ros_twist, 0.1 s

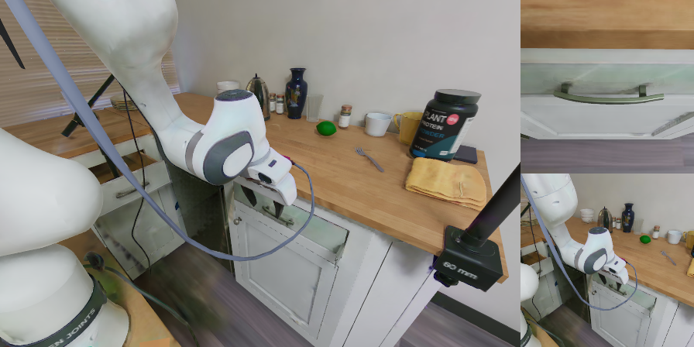R 437 -95 -28, 27 -1 -96, 0 -100 1, 79. Camera 72 -375 376, 66 54 -53, 63 -78 -1

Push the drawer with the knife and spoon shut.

finished: true
